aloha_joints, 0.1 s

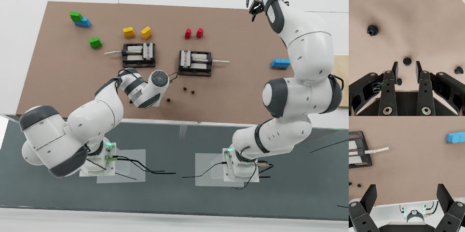R joints 0 -2 -1 -92 -1 86 7, 527 -405 353, -8 -1 -100, -12 -99 2, 88. L joints 2 -25 -64 -151 -11 139 99, 275 92 52, 21 16 -96, -55 84 2, 34. Camera -206 -27 1177, 31 0 -95, 4 -100 1
[0.033, -0.443, -1.123, -2.634, -0.190, 2.419, 1.724, 0.39, -0.002, -0.030, -0.011, -1.611, -0.012, 1.509, 0.120, 1.00]

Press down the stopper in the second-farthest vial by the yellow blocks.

[0.127, -0.652, -1.356, -2.642, -0.048, 2.417, 1.492, 0.38, -0.002, -0.030, -0.011, -1.611, -0.012, 1.509, 0.120, 1.00]
